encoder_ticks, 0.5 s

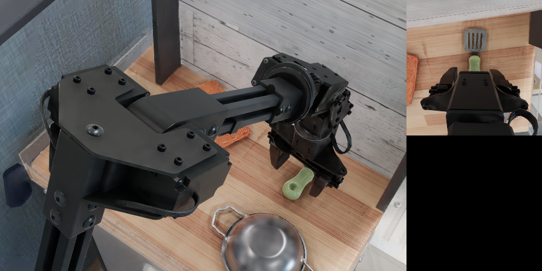R joints -6 27 8 2 53 -2, 365 -40 40, 0 -1 -100, -10 -100 1, 50. Camera 25 -153 627, 44 33 -83, 60 -80 0
1978,2351,2136,2072,2654,2021,50

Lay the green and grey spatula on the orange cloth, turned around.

1980,2372,2143,2073,2625,2018,50
